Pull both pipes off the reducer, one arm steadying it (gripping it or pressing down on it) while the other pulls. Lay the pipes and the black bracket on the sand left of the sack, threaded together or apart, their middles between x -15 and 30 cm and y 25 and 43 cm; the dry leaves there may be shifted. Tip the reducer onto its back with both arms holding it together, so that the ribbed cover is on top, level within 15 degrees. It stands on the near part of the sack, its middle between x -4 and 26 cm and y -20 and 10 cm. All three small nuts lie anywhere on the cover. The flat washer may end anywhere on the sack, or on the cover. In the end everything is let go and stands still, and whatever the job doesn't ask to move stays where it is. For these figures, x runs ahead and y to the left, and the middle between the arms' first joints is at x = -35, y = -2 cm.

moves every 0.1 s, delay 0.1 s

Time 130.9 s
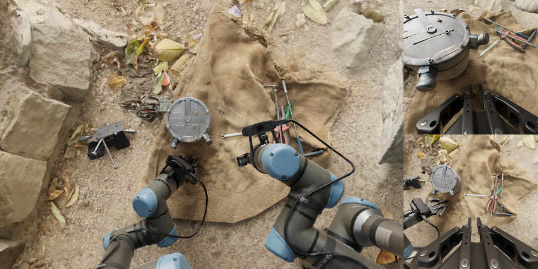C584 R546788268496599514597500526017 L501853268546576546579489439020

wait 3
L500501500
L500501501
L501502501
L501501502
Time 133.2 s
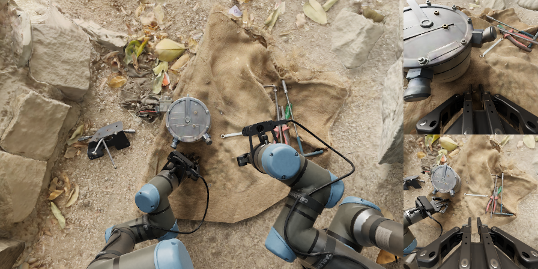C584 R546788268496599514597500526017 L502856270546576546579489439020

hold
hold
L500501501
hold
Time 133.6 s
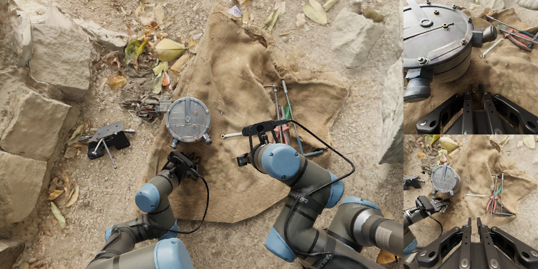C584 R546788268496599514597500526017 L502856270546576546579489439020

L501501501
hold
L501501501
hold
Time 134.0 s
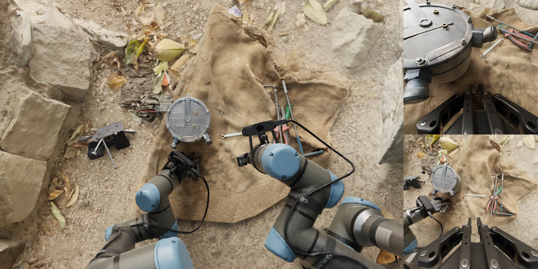C584 R546788268496599514597500526017 L502856270546576546579489439020

hold
L500501500
L501501500
L501502501
hold
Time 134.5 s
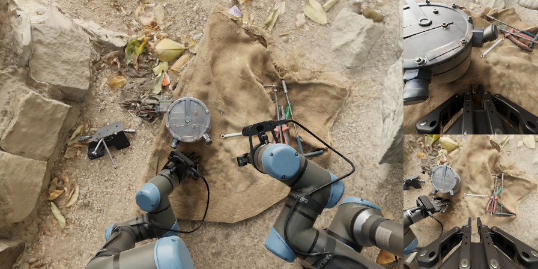C584 R546788268496599514597500526017 L503857271546576546579489439020

hold
hold
L500501500
hold
hold
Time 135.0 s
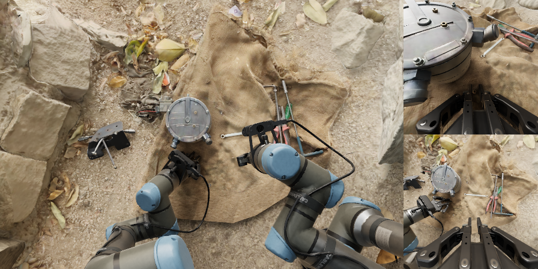C584 R546788268496599514597500526017 L503857271546576546579489439020

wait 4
L500499500
L500498500
L499497500
L499498501
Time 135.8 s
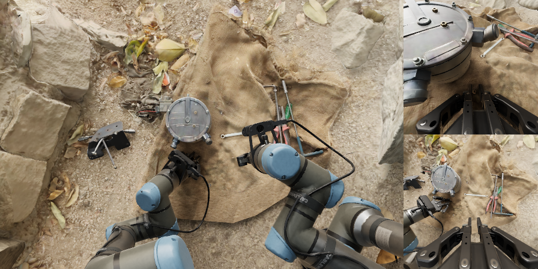C584 R546788268496599514597500526017 L503857271546576546579489439020

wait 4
L500499499
L499499498
L499499498
L499499499500501500480
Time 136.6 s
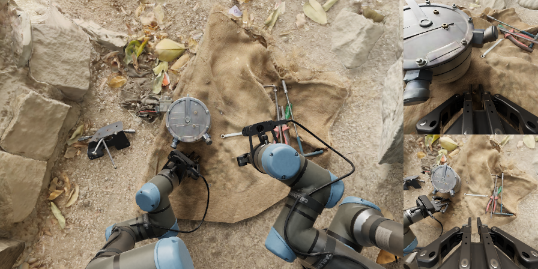C584 R546788268496599514597500526017 L502856271546576546579489439020

L500500499500501500480
L500500499500500500481
hold
hold
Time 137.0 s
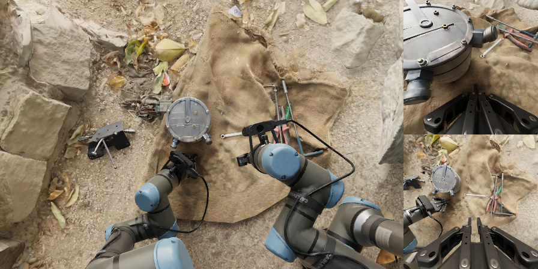C584 R546788268496599514597500526017 L502856271546576546578490439000

hold
hold
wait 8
L499497499500500500514
L498495498500500500508
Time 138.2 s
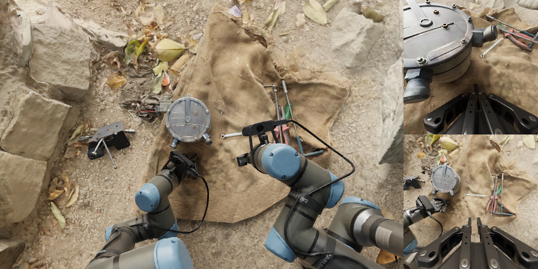C584 R546788268496599514597500526017 L502856270546576546578489439000

L498495498500500500519
L498496499501500500507
L499498500501500500511
L499498501
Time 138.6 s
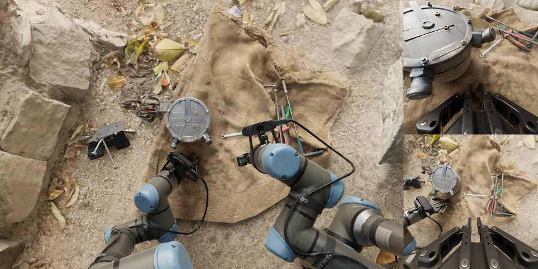C584 R546788268496599514597500526017 L502855270546576546578490439020

hold
hold
L500499501499501500494
L500500502498501499494
L500500503498501499495
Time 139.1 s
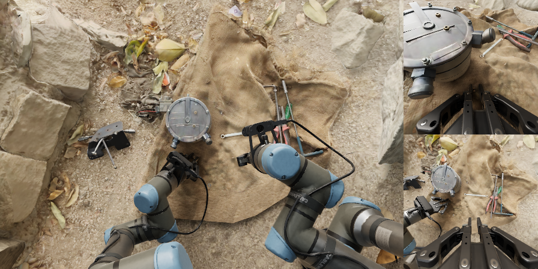C584 R546788268496599514597500526017 L502855270546576545578489439017

L501501503
L500501502498501499500
L501502502498501499500
L500501502497501498500
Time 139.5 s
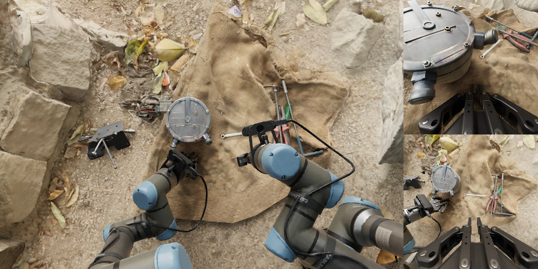C584 R546788268496599514597500526017 L502855271548576544577487438014

L500501502
hold
L500501500
hold
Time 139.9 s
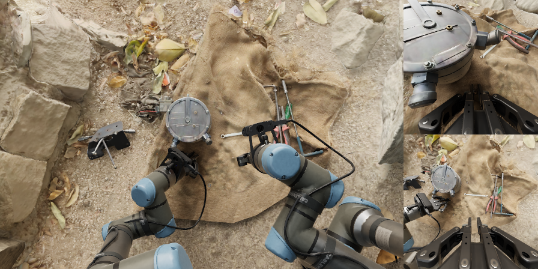C584 R546788268496599514597500526017 L502855271549577542577485438014

L500502500
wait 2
L500501500
hold
L500502500
hold
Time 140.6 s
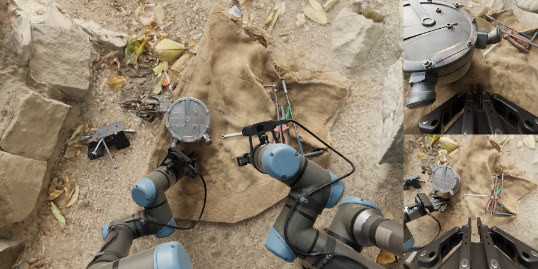C584 R546788268496599514597500526017 L502856271549577542577485438014

hold
L500501500
hold
L500502500
hold
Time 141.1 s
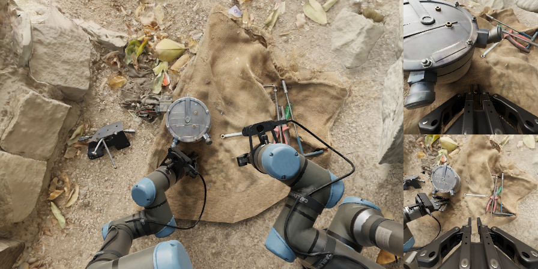C584 R546788268496599514597500526017 L502856271549577542577485438014

hold
L500501500
hold
L500502500
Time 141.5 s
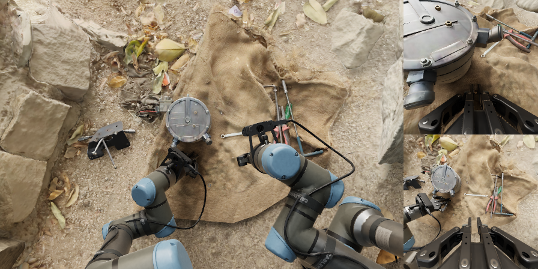C584 R546788268496599514597500526017 L502857271549577542577485438014

hold
hold
hold
L500501500
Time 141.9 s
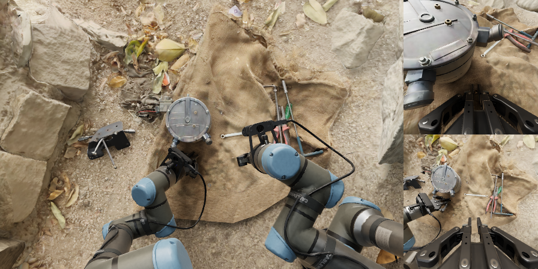C584 R546788268496599514597500526017 L502857271549577542577485438014

hold
L500502500
hold
hold
L500501500
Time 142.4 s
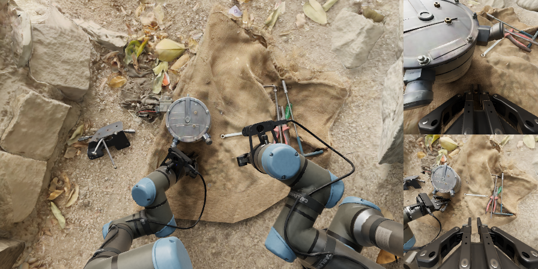C584 R546788268496599514597500526017 L502858271549577542577485438014

hold
hold
hold
hold
